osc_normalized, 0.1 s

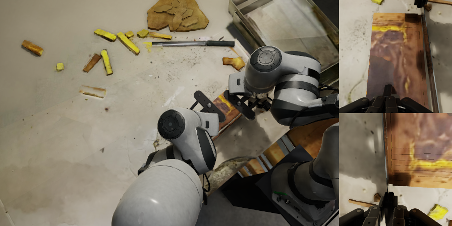R 299 -380 71, -10 -19 -98, 99 4 -11, 17. L 352 -183 62, 0 -42 -91, -100 -6 3, 0. Camera 233 58 943, 24 -19 -95, -61 -79 0

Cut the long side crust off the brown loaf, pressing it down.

[0.000, 0.000, 0.000, 0.000, 0.000, 0.000, 1.00, 0.000, 0.000, 0.000, 0.000, 0.000, 0.000, 1.00]
